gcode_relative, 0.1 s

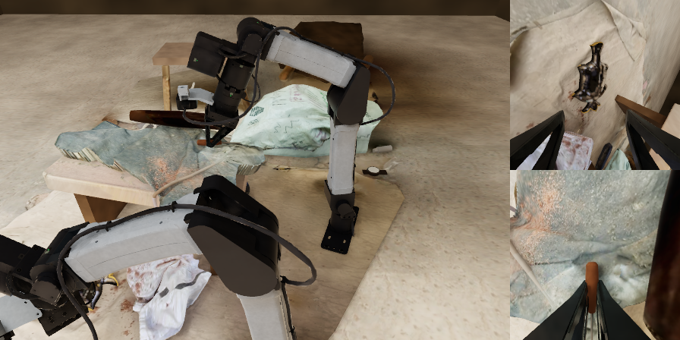R 301 -80 302, 34 19 -92, 47 -89 -1, 13. L 435 296 148, 60 -28 -75, 68 -31 66, 71. Camera -65 539 704, 32 -76 -56, -92 -38 -1

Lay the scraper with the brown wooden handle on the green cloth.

T1 G91 G1 X0.0 Y0.0 Z0.0 A0.0 B0.0 C0.0 S0.0
T2 G91 G1 X0.0 Y0.0 Z0.0 A0.0 B0.0 C0.0 S71.7
